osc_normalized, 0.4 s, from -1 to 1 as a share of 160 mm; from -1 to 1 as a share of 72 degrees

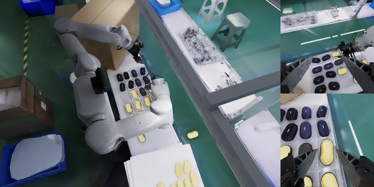R 401 205 45, 6 53 -85, 99 -13 0, 54. L 355 305 279, 55 -15 -82, -25 -97 1, 83. Camera 96 -401 1087, 16 48 -86, 95 -32 0

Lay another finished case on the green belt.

[0.003, 0.001, -0.097, 0.000, -0.001, 0.002, -0.28, 0.000, 0.000, 0.000, 0.000, 0.000, 0.000, -1.00]
